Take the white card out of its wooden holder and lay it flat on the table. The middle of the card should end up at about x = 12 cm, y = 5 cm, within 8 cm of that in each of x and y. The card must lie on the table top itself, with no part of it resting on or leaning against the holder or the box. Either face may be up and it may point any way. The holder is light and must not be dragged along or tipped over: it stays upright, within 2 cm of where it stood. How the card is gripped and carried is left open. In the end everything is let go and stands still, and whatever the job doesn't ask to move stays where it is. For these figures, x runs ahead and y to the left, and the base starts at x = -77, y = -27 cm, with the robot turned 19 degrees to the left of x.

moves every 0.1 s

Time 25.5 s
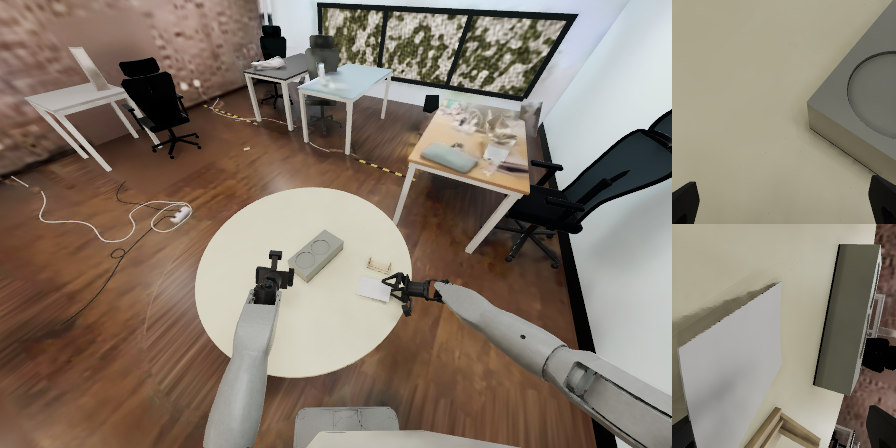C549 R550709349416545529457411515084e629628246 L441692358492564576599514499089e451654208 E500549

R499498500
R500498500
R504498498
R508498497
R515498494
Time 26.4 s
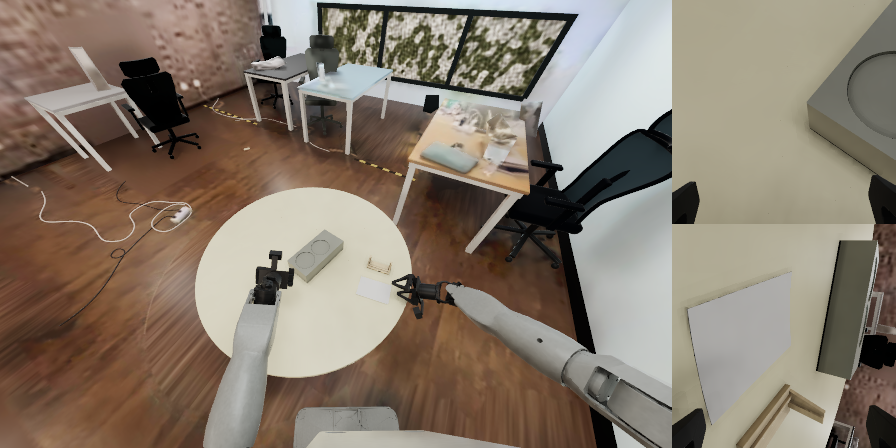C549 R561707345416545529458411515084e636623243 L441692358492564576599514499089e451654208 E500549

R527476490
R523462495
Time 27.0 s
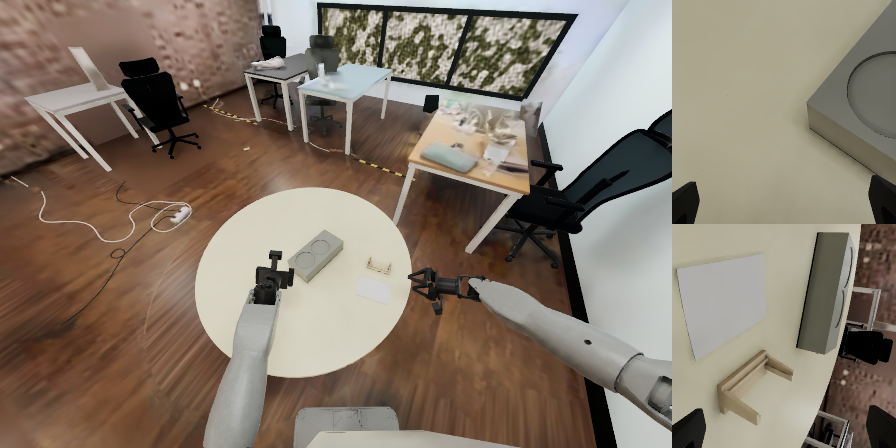C549 R571692344416545531457411514084e648613239 L441692358492564576599514499089e451654208 E500549

R494503495
R495501497
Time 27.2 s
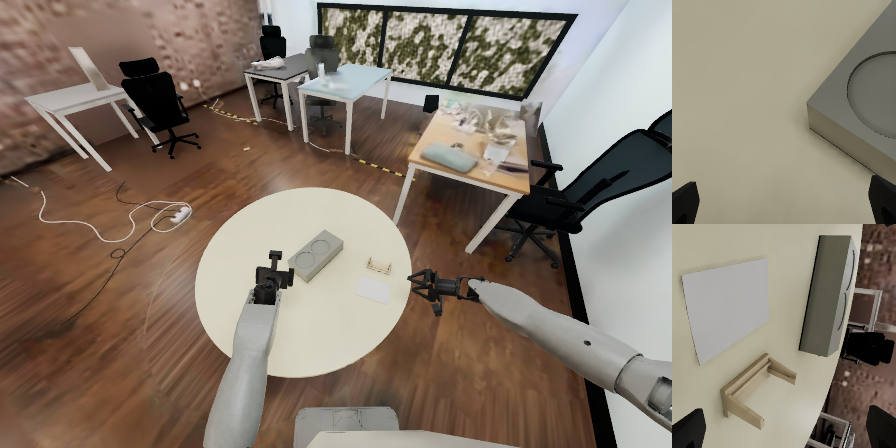C549 R571693344416545530457411514084e648613239 L441692358492564576599514499089e451654208 E500549

R496499498
R496499498
R496499498
R496500498
R496500498
R497499498
R497499498
R497499498
R497499498
R497499498
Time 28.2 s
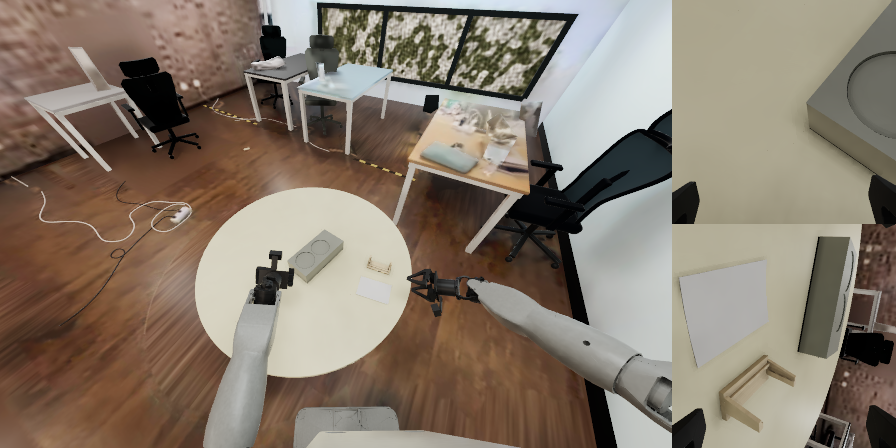C549 R570693344416545530457411514084e648613239 L441692358492564576599514499089e451654208 E500549

R498500498
hold
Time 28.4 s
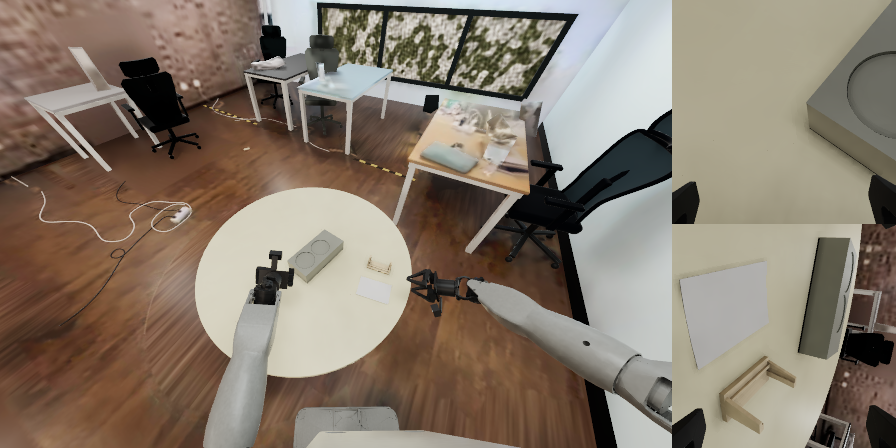C549 R570693343416545530457411514084e648613239 L441692358492564576599514499089e451654208 E500549

hold
hold
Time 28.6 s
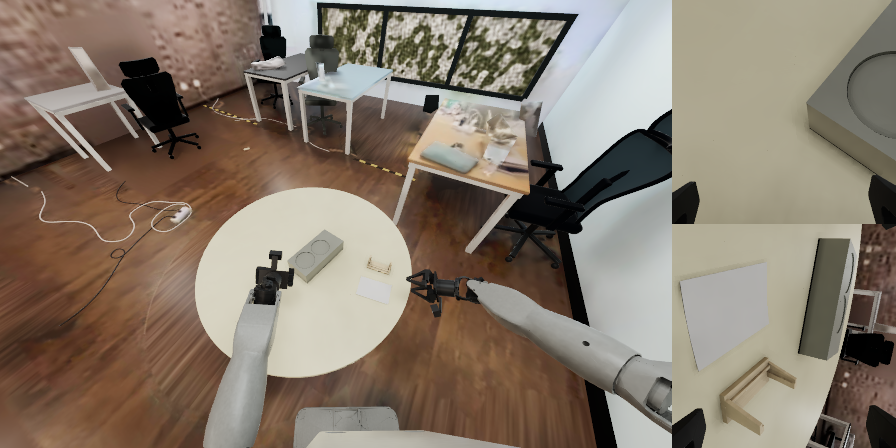C549 R570693343416545530457411514084e648613239 L441692358492564576599514499089e451654208 E500549

hold
hold
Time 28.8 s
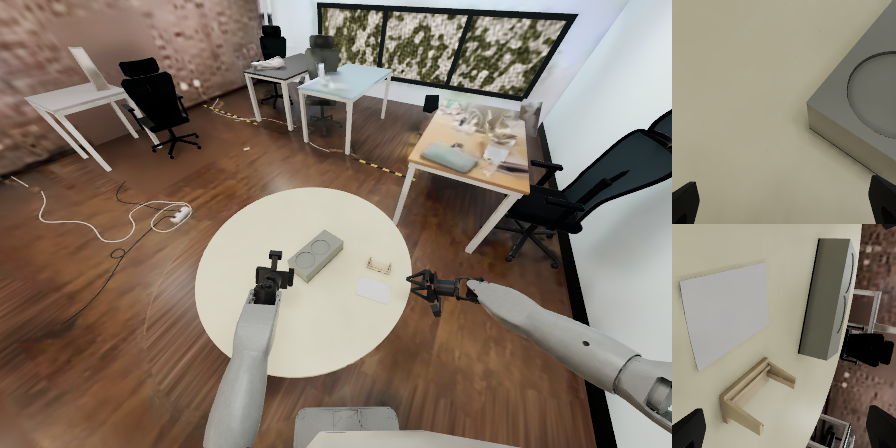C549 R570693343416545530457411514084e648613239 L441692358492564576599514499089e451654208 E500549

hold
hold
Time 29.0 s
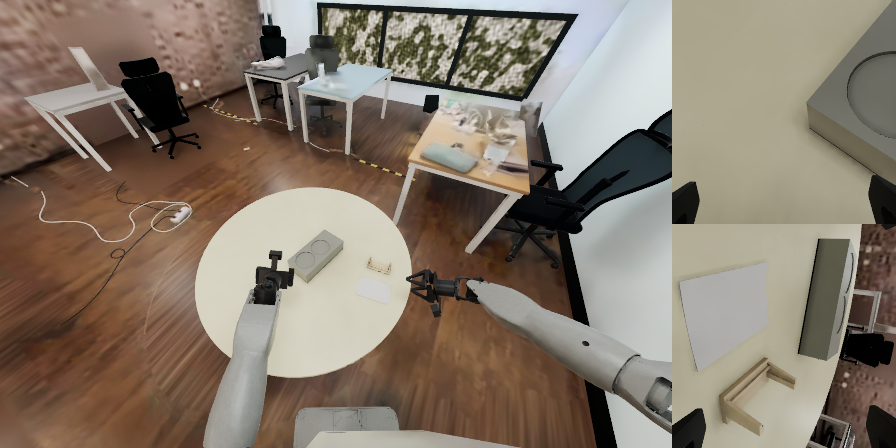C549 R569693343416545530457411514084e648613239 L441692358492564576599514499089e451654208 E500549

R500498500
R500498500
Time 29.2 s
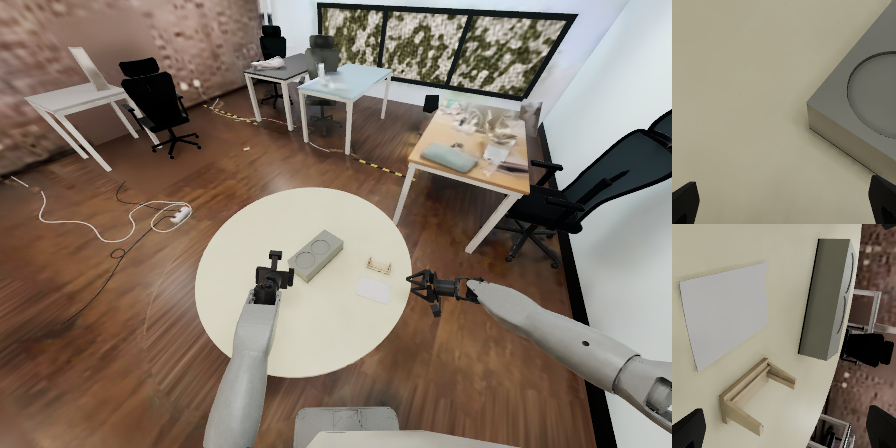C549 R569693343416545530457411514084e648613239 L441692358492564576599514499089e451654208 E500549

R500498500
hold
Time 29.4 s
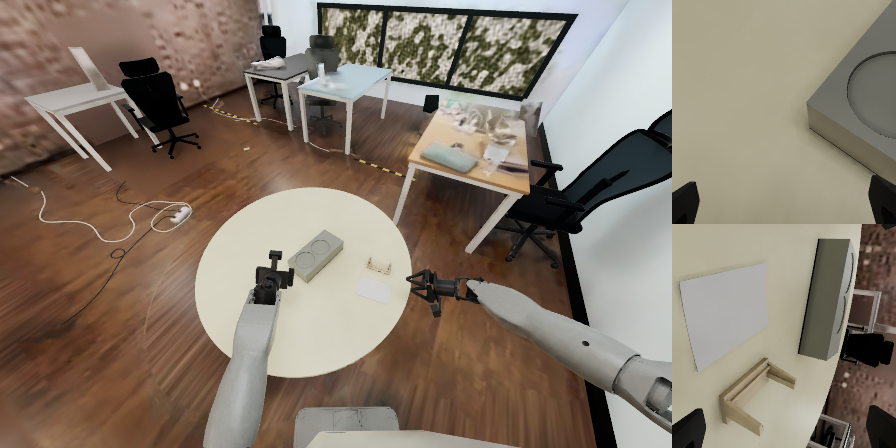C549 R569693343416545530457411514084e648613239 L441692358492564576599514499089e451654208 E500549

hold
R500498500
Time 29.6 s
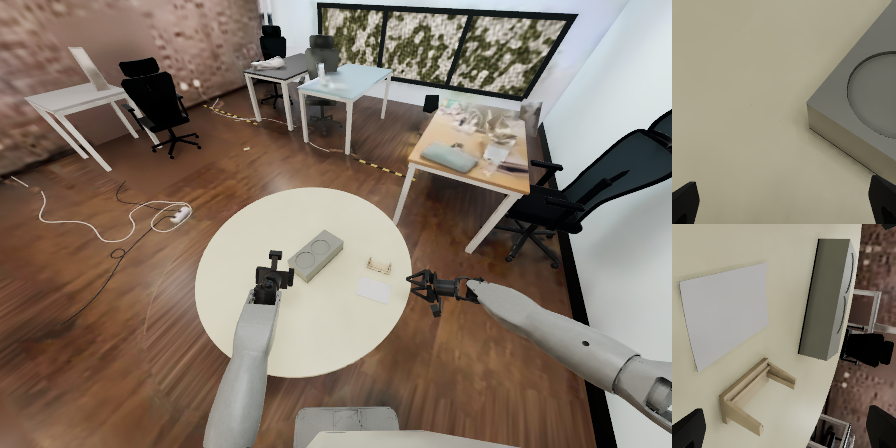C549 R569693343416545530457411514084e648613239 L441692358492564576599514499089e451654208 E500549

R501498500
R500498500
hold
R501498501
done
